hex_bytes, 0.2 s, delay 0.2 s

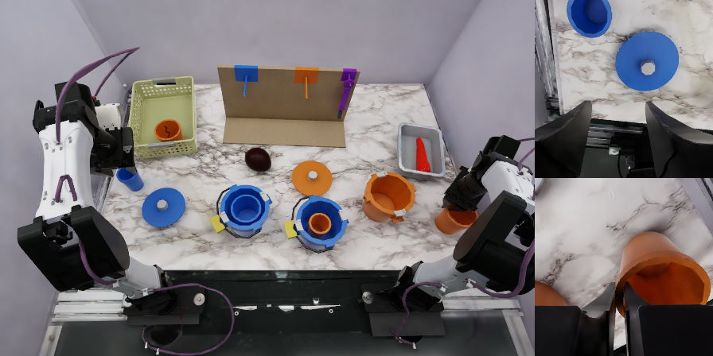R 508 773 351, 21 95 24, 75 0 -66, 8. L -366 653 393, -6 94 33, 99 1 15, 56. Camera 852, 0 87 49, 100 0 0

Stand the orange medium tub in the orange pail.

8387F27317FF7F7800FFF8008008008008008005F4
